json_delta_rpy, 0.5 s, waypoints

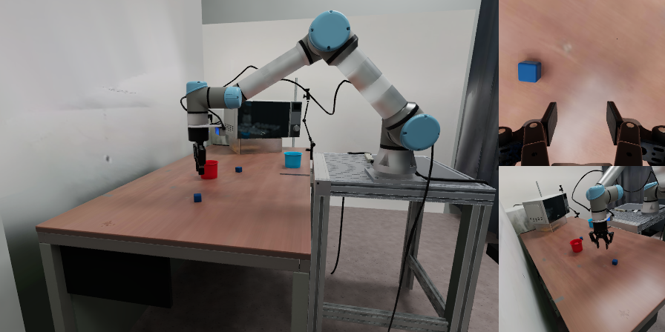R 725 174 94, 0 -1 -100, 49 -87 0, 52. Camera 335 1171 356, 19 -96 -23, -98 -20 0

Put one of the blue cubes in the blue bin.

{"arm": {"position": {"x": -16.8, "y": 77.3, "z": -38.2}, "rotation": {"roll": 0.0, "pitch": 0.3, "yaw": -5.7}}}
